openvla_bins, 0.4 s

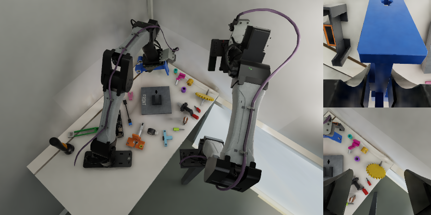R 222 -167 693, -3 -49 87, 100 -1 3, 87. L -55 -202 990, 26 44 86, -8 90 -44, 24. Camera 837, 1 -47 -88

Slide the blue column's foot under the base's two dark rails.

128 128 128 128 128 128 255 128 128 128 127 128 128 29
